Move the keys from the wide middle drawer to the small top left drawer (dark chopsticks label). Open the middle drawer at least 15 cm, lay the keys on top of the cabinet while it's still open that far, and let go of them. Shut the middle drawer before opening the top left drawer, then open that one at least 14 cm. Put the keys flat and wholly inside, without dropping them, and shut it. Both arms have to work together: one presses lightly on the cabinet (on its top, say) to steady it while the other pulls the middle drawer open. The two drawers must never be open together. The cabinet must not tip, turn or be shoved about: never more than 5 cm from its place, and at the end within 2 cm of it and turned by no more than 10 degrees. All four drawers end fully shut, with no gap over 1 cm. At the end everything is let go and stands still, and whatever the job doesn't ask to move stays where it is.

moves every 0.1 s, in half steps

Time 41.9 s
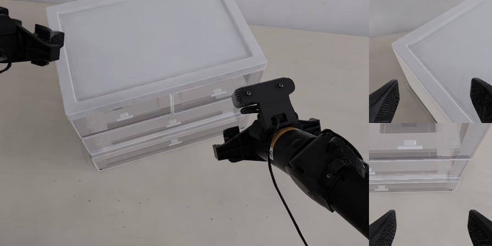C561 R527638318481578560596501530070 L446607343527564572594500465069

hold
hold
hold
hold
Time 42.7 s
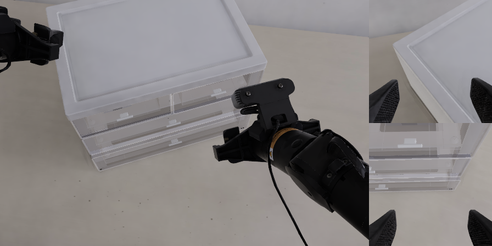C561 R527638318480578559596501530070 L446606343527564572594500466069

hold
hold
hold
hold
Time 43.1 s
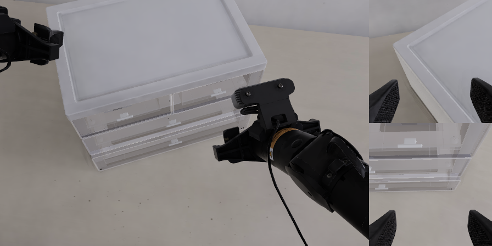C561 R527638318480578559596501530070 L446606343527564572594500466069

hold
hold
hold
hold
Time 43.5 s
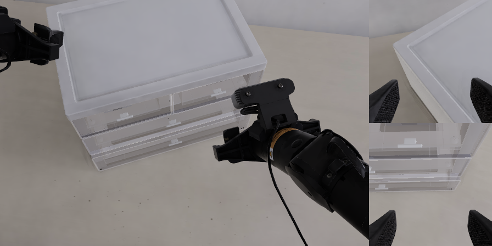C561 R527638318480578559596501530070 L446606343527564572594500466069

done
